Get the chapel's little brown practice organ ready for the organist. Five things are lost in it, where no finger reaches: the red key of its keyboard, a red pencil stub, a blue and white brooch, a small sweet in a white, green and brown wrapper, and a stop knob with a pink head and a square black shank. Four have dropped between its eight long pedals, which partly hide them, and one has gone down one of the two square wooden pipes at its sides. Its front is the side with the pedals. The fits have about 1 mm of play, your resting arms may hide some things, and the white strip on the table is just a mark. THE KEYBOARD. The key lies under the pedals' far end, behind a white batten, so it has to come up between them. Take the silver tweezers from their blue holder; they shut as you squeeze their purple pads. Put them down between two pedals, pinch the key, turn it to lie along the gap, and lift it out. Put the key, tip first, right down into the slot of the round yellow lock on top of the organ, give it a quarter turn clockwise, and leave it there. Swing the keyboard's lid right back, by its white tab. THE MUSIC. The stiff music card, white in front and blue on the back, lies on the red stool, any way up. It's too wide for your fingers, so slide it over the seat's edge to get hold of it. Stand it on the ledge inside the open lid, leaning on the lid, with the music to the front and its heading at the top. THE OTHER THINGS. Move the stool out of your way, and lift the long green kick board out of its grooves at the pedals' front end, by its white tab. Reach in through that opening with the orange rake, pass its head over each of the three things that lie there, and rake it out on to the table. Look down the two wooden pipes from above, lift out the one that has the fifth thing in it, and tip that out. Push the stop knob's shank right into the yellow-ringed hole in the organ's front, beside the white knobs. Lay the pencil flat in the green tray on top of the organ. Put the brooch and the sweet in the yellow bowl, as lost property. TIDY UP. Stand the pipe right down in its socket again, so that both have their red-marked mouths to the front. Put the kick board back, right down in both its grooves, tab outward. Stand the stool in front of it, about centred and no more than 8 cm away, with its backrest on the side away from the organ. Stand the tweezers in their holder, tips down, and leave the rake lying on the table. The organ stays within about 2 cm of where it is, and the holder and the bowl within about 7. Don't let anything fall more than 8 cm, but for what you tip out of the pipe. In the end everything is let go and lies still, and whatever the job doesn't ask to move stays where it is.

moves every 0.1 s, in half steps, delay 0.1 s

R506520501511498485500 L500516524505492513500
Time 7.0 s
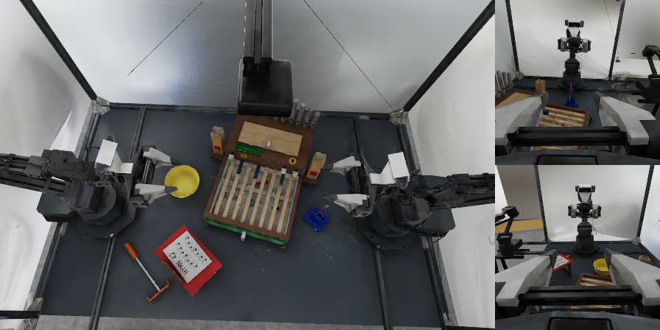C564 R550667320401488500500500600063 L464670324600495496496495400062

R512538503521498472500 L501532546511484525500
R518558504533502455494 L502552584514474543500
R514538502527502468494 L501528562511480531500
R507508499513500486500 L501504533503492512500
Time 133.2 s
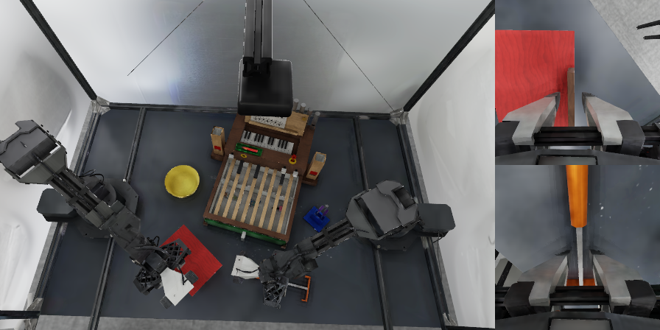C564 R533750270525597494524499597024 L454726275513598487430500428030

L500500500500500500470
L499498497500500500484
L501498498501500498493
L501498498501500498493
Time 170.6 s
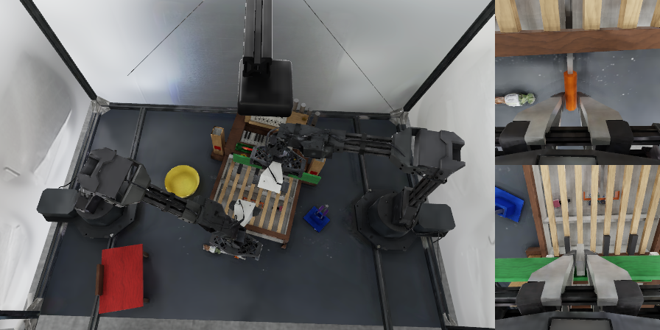C564 R526709343497600493404499527010 L500746293509599492595489470015

L521508536
L513510515
L507510499
L507510494
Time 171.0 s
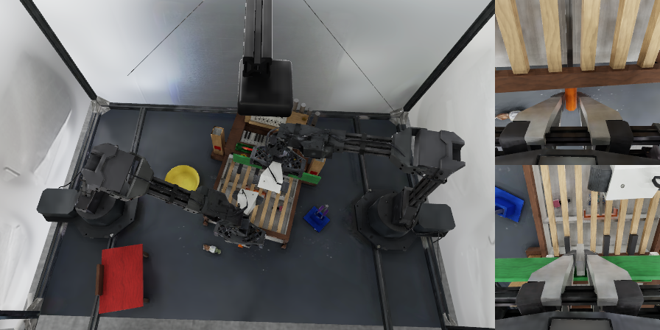C564 R526709343497600493404499527010 L502745299509599493596489473015

L507508494492502503490
L507506494484502506490
L503504497479498508490
L505504502477496507490
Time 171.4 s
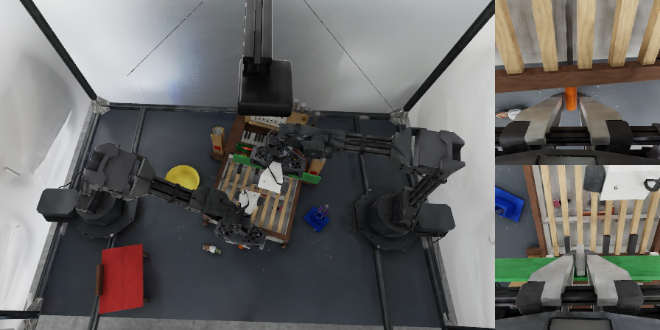C564 R526709343497600493404499527010 L502746298507599487595489471015

L504504502485496504490
L503504499494496504490
L495506472497498503490
L485508450
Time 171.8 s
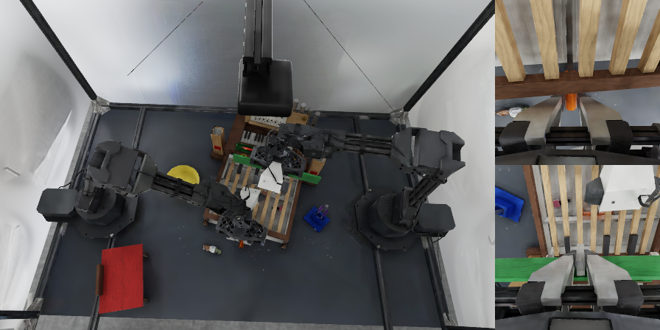C564 R526709343497600493404499527010 L503745299506598480596489473015

L478506427497502503490
L468506409497506503490
L461506409497506503490
L459504410497504503490
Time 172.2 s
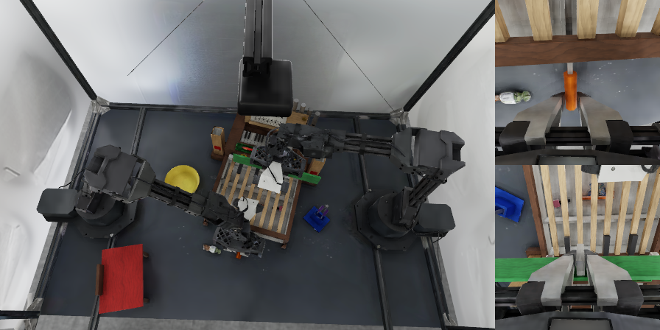C564 R526709343497600493404499527010 L500746289505598479595489471015

L457502413495504502490
L455500415495506502490
L467498440
L468496442495502502490
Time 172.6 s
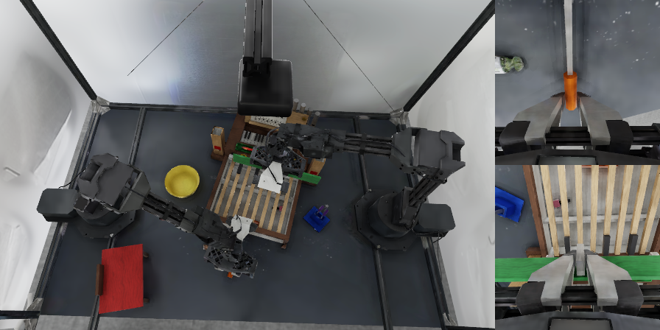C564 R526709343497600493404499527010 L494747275503597477594490468015

L469494441492500503490
L466496433491500505490
L466496428489500504490
L472498449492500503490
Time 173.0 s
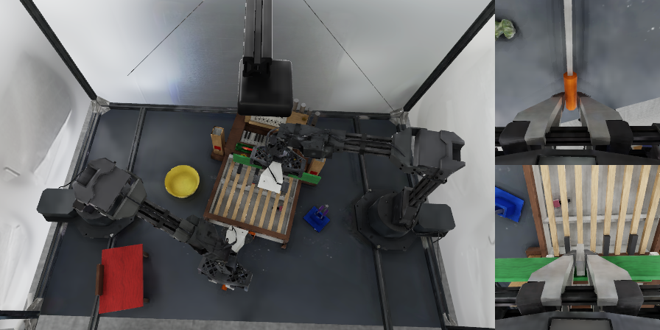C564 R526709343497600493404499527010 L490746266501596474594490467015

L480500456
L480500461
L480500461
L481500463
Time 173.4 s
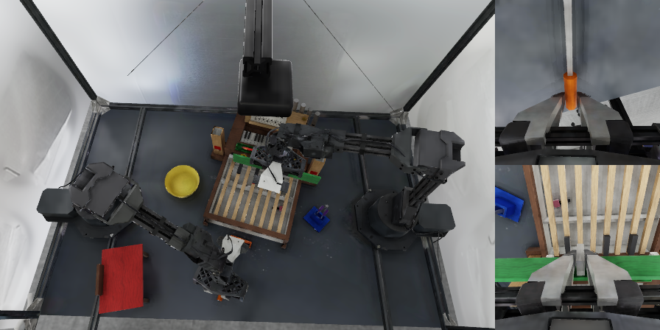C564 R526709343497600493404499527010 L487746260501596471594489468015

L483500469
L488502473
L492500474
L490500474
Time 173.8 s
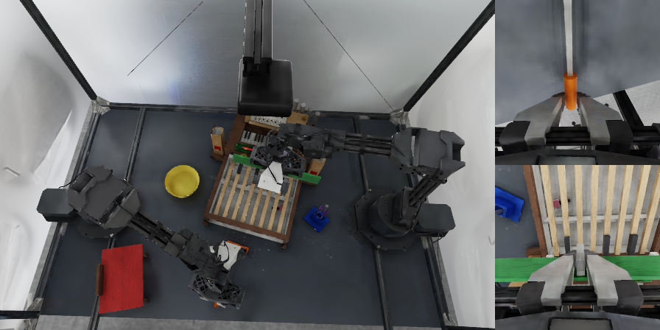C564 R526709343497600493404499527010 L485746256501596471594490468015

L492500473497500501490
L492502473
L495502476
L496504483
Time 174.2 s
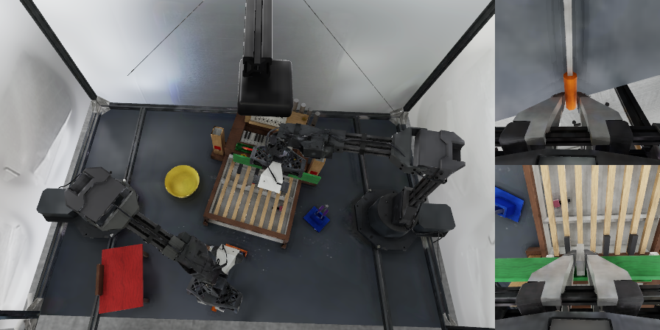C564 R526709343497600493404499527010 L483745253500596471594490467015

L497506488
L498506490
L498506490
L500504489
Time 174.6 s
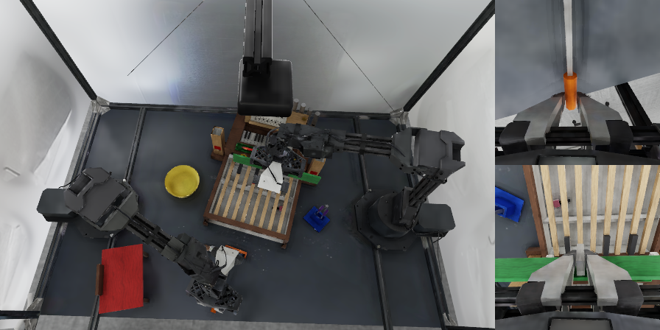C564 R526709343497600493404499527010 L483745252500596471594489467015

L498504490
L498504495
L497504497
L496502498
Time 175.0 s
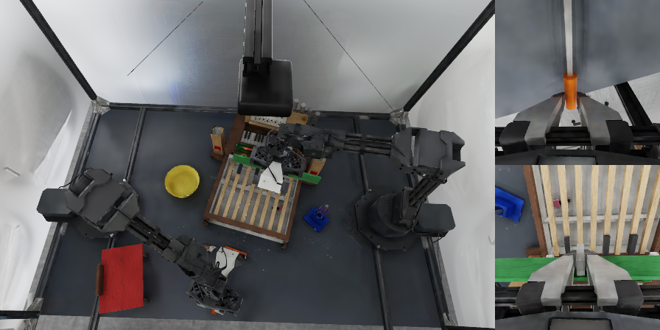C564 R526709343497600493404499527010 L483745252500595470594490468015

hold
hold
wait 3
L500504504516500498490
L503508508535502496490
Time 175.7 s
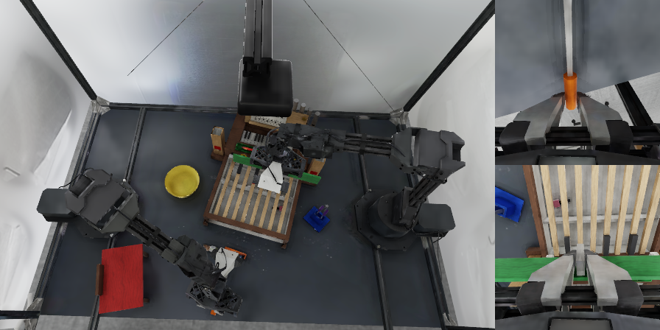C564 R526709343497600493404499527010 L483746251500596471594490468015

L505504528529530493490
L512498551517554492490
L520498570506558496490
L525494577500554500490
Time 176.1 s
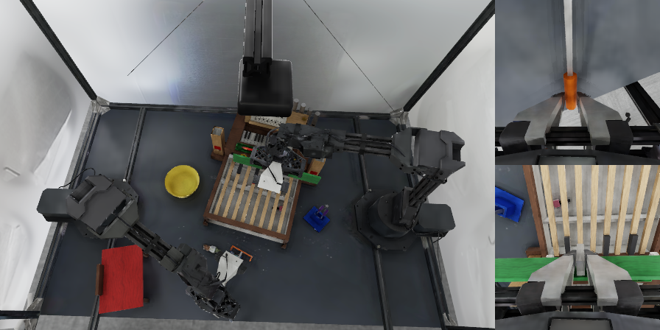C564 R526709343497600493404499527010 L482747255499599485585493448015

L521492566494544504490
L517492556492536508490
L511494535493520506490
L509494519497508503490
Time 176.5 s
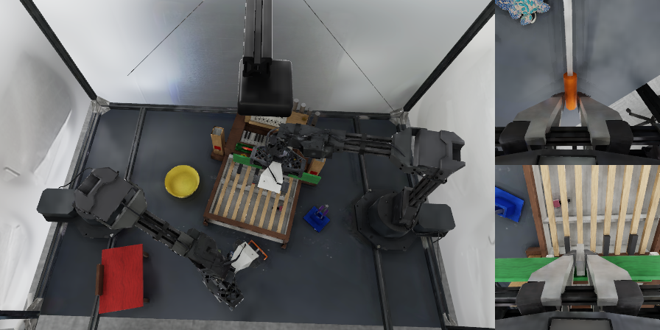C564 R526709343497600493404499527010 L485747264491598483568494427015

L518494519498498499490
L529494528501492498490
L540494537501488498490
L547494542501486498490
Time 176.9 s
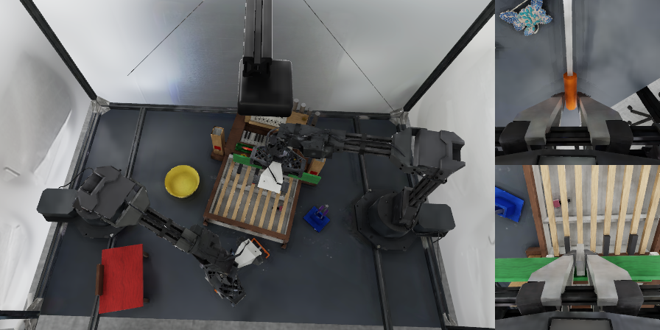C564 R526709343497600493404499527010 L486747266490598482568494427015

L543494541501486498490
L542494538501486498490
L529494528501490498490
L518494519
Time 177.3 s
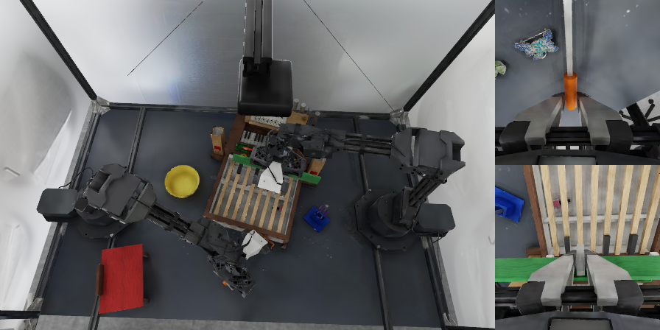C564 R526709343497600493404499527010 L492747271491598481574494433015

L510496511
L509494510
L509494508
L509494508
L507494510
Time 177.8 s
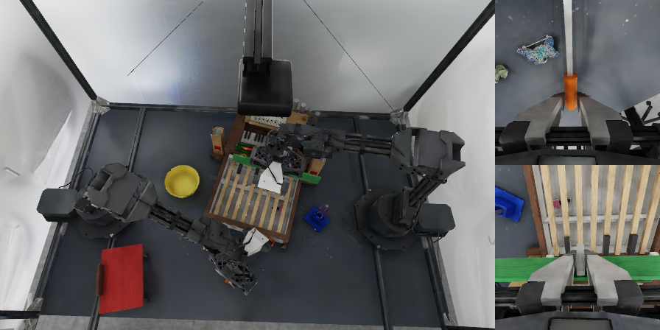C564 R526709343497600493404499527010 L493747272492598481575494434015

L505496509
L505496504
L503496499
L501496498
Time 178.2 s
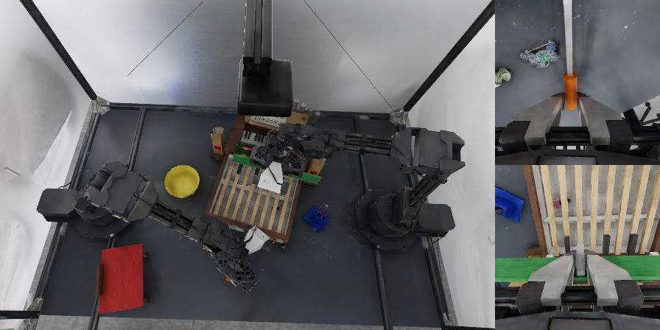C564 R526709343497600493404499527010 L494747273492598482575494434015

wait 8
L518498508502492496490
L538498517504482495490
L559500530508472492490
L568506539510468493490
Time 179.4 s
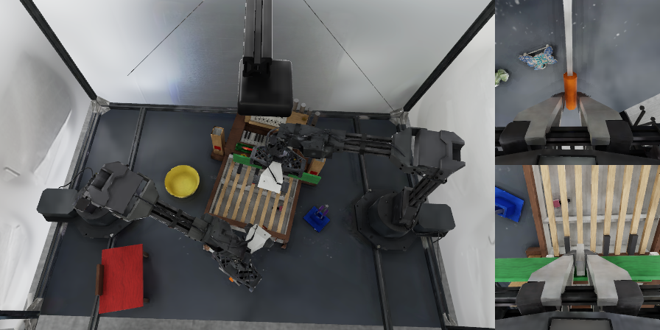C564 R526709343497600493404499527010 L498745274496598482579492439015

L570512544508468497490
L571512547507470499490
L569510548504470500490
L567510547504470500490
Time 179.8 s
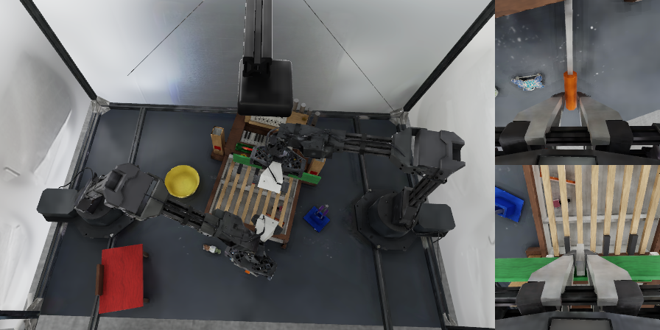C564 R526709343497600493404499527010 L510745280502599486589492455015

L565510546504472500490
L562510547504474502490
L546508551504484502490
L530510557504492502490
